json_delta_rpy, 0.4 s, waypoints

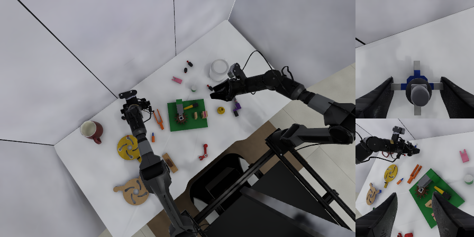R 348 -146 255, 51 65 -56, 35 -75 -56, 47. L 590 133 37, 46 -18 -87, -36 -93 1, 63. Camera 240 140 1022, 15 -12 -98, -63 -78 0

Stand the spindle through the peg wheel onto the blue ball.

{"right": {"position": {"x": -1.6, "y": 24.1, "z": -2.4}, "rotation": {"roll": 16.4, "pitch": 25.5, "yaw": -7.7}, "grip": 0.76}, "left": {"position": {"x": -16.3, "y": -14.4, "z": 40.4}, "rotation": {"roll": -4.7, "pitch": 2.3, "yaw": 1.2}, "grip": 0.52}}
